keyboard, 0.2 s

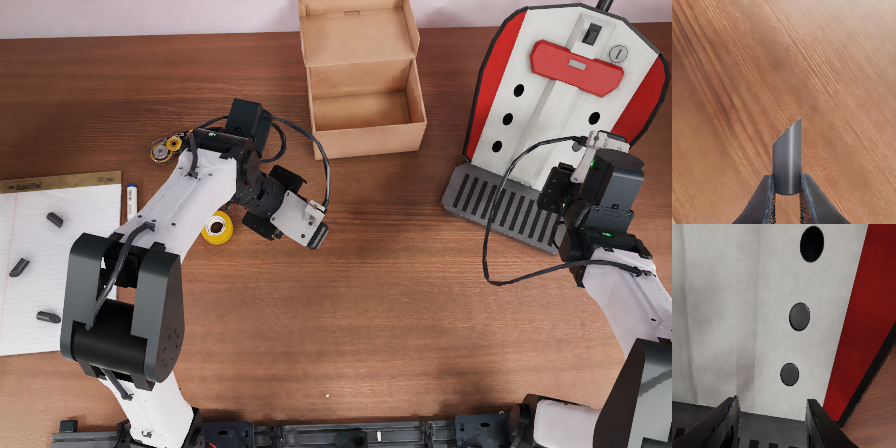R 364 792 377, 20 64 74, 96 4 -29, 33. L -50 826 310, 53 85 -4, -50 27 -82, 12. Camera 913, 0 94 35, 100 0 0

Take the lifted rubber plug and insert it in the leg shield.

R> a16 r10 s14 k1 q4 j3 L> d9 r6 i2 e1 l3 x7
